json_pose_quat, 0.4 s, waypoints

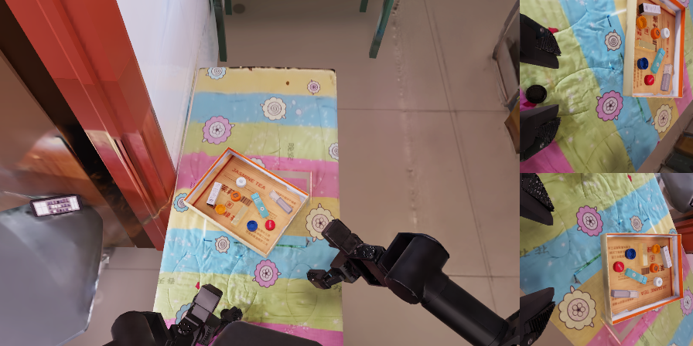R 426 -119 114, 33 47 -82, 82 -57 0, 82. L 309 119 54, 57 -30 -76, -47 -88 0, 52. Camera 42 7 1267, 48 3 -88, 6 -100 0
{"right": {"position": [0.426, -0.119, 0.114], "rotation": [0.141, -0.846, -0.440, -0.267], "gripper": 0.082}, "left": {"position": [0.309, 0.119, 0.054], "rotation": [0.082, 0.911, -0.228, 0.333], "gripper": 0.052}}

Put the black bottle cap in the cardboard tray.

{"right": {"rotation": [0.141, -0.846, -0.440, -0.266]}, "left": {"position": [0.283, 0.119, 0.042], "rotation": [0.084, 0.911, -0.234, 0.330], "gripper": 0.053}}
